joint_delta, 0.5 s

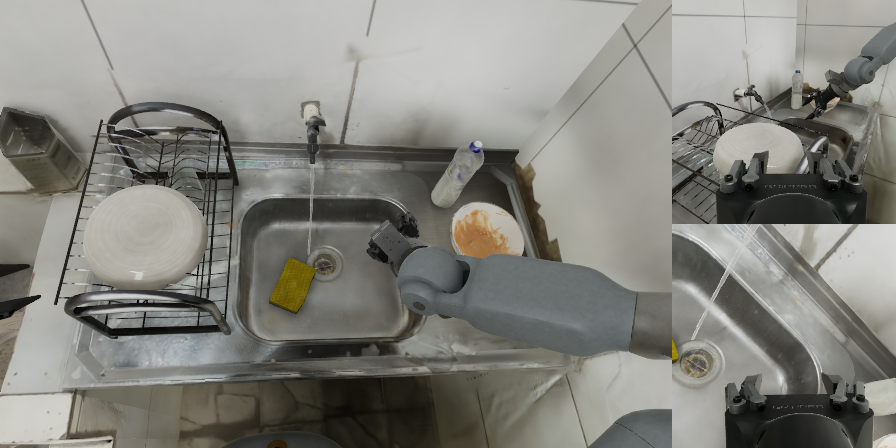R joints 54 42 -112 120 101 -29 40, 544 -231 86, 69 -3 -73, 50 -70 50, 72. L joints -11 28 44 -110 -76 13 68, 345 317 321, 45 -81 -37, -87 -48 1, 46. Camera 147 -1 864, 46 -14 -88, -6 -99 12

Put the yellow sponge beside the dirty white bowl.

R499576396457171622264517 L500500500500500500500501
